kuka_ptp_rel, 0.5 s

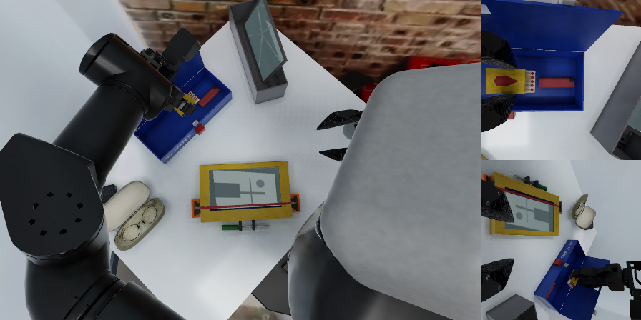R joints 98 -41 -30 -157 -17 1 13, 169 -155 193, 57 60 -55, 73 -69 1, 51. L joints 83 169 62 -74 63 42 -35, 500 -18 97, 0 -26 -97, -100 0 0, 35. Camera 183 100 854, 13 -14 -98, -72 -69 0

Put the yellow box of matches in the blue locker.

R: GRIP(52.4)
L: PTP_REL {A1 4.21, A2 1.60, A3 -1.00, A4 4.03, A5 -1.62, A6 -2.60, A7 0.92}
L: GRIP(0.0)
